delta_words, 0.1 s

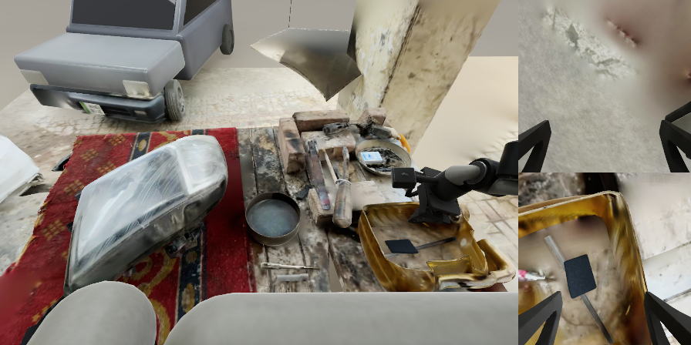R 362 502 364, -20 96 20, 21 -15 97, 68. L -483 762 -64, -33 92 -21, 70 39 59, 89. Base. Camera 661, -1 72 69, 100 1 0

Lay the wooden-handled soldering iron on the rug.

R left 7 up 5 away 8 tipaway 7 cw 11 tipright 2 open 1 L right 0 B500500500
